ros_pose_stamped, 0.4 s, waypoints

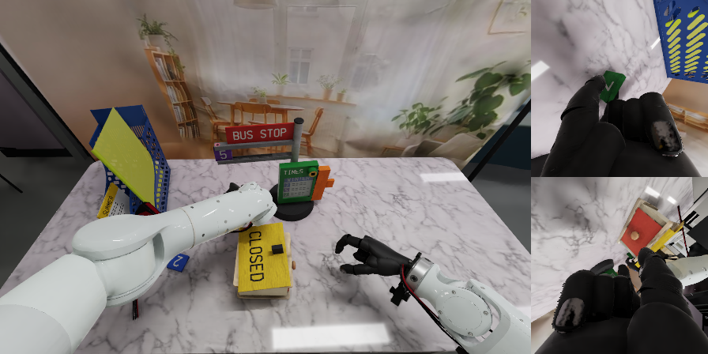R 339 -207 125, -3 97 -24, -98 2 17, 37, tips 13 -114 201, 17 -162 199, -3 -121 122, 12 -123 89, 27 -118 103. L 553 117 29, -14 37 -92, 95 30 -3, 21, tips -10 124 214, -18 151 198, -22 118 121, -8 119 114, 8 117 107. Camera 90 -12 704, 68 0 -73, 0 -100 0
right_pose: {position: {x: 0.3389, y: -0.2073, z: 0.1249}, orientation: {x: -0.513, y: 0.597, z: 0.478, w: 0.388}}
right_gripper: {position: 0.0367}
right_thumb: {thumb_x: 0.0132, thumb_y: -0.1135, thumb_z: 0.2006}
right_index: {index_x: 0.0165, index_y: -0.1624, index_z: 0.1988}
right_middle: {middle_x: -0.0027, middle_y: -0.1213, middle_z: 0.1216}
right_ring: {ring_x: 0.0122, ring_y: -0.1229, ring_z: 0.0888}
right_little: {little_x: 0.0274, little_y: -0.1185, little_z: 0.1030}
left_pose: {position: {x: 0.5527, y: 0.1174, z: 0.0294}, orientation: {x: -0.582, y: -0.788, z: -0.108, w: 0.169}}
left_gripper: {position: 0.0210}
left_thumb: {thumb_x: -0.0100, thumb_y: 0.1240, thumb_z: 0.2139}
left_index: {index_x: -0.0175, index_y: 0.1510, index_z: 0.1984}
left_middle: {middle_x: -0.0221, middle_y: 0.1181, middle_z: 0.1207}
left_ring: {ring_x: -0.0079, ring_y: 0.1186, ring_z: 0.1139}
left_little: {little_x: 0.0075, little_y: 0.1166, little_z: 0.1067}

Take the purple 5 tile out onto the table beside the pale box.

right_pose: {position: {x: 0.3389, y: -0.2079, z: 0.1245}, orientation: {x: -0.516, y: 0.599, z: 0.475, w: 0.386}}
right_gripper: {position: 0.0403}
right_thumb: {thumb_x: 0.0134, thumb_y: -0.1137, thumb_z: 0.2004}
right_index: {index_x: 0.0167, index_y: -0.1621, index_z: 0.1987}
left_pose: {position: {x: 0.5547, y: 0.1138, z: 0.0680}, orientation: {x: -0.587, y: -0.793, z: -0.085, w: 0.138}}
left_gripper: {position: 0.0253}
left_thumb: {thumb_x: -0.0099, thumb_y: 0.1241, thumb_z: 0.2139}
left_index: {index_x: -0.0175, index_y: 0.1509, index_z: 0.1983}
left_middle: {middle_x: -0.0221, middle_y: 0.1182, middle_z: 0.1206}
